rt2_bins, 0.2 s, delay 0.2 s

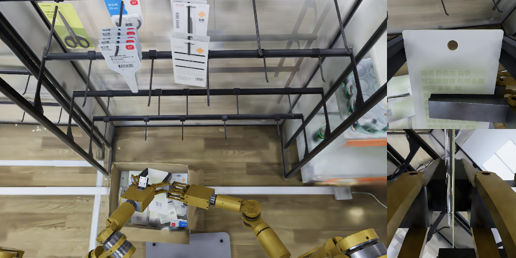R 325 98 597, 30 93 -21, -61 36 71, 5. L 369 83 629, 62 -34 -70, -30 -94 19, 82. Camera 68 -50 1909, 35 -1 -94, -5 -100 -1

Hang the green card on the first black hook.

0 129 128 129 128 127 128 130 128 128 128 128 128 128 62
